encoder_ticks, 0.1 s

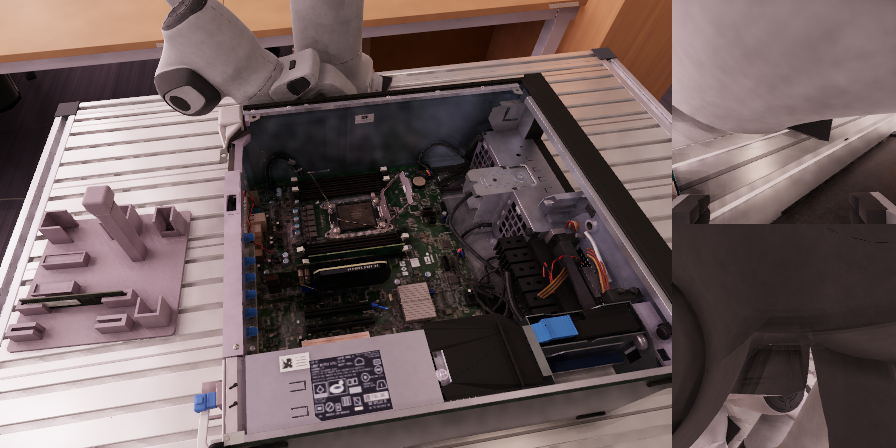R joints -54 38 4 -160 -147 200 -59, 106 27 21, -18 58 -79, -26 75 61, 77. Camera 595 219 510, -55 -20 -81, -32 95 -1
1429,2483,2098,229,378,4329,1379,77

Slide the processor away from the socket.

1437,2479,2090,238,366,4329,1392,78
